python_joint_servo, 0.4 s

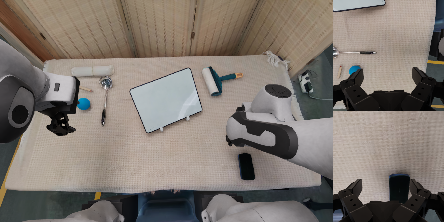R joints 11 -10 -33 -165 -15 141 -48, 262 -351 81, -26 2 -97, -9 -100 0, 85. L joints -1 -41 1 -153 1 113 45, 337 252 323, 3 0 -100, -100 1 -3, 85. Camera 118 -49 845, 38 1 -92, -5 -100 -3
right.servo_j([0.200, -0.181, -0.574, -2.888, -0.265, 2.466, -0.830])
right.gripper.move(0.085)
left.servo_j([-0.014, -0.719, 0.016, -2.662, 0.018, 1.972, 0.780])
left.gripper.move(0.085)

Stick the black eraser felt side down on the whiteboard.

right.servo_j([0.160, -0.128, -0.612, -2.894, -0.309, 2.406, -0.883])
